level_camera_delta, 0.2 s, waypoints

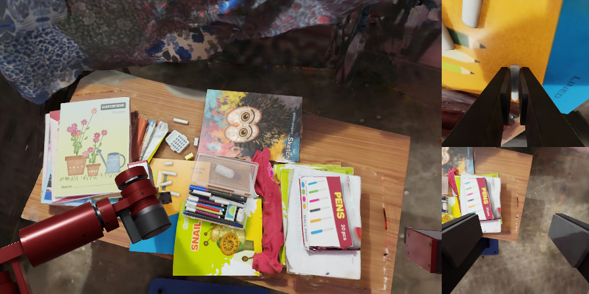R 318 644 49, 5 96 27, 99 -2 -10, 78. L -230 906 150, -11 99 -3, 23 0 -97, 8. Camera 926, -6 95 32, 100 6 0

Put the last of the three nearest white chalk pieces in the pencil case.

R500500500500500500499 L503479501500501500492
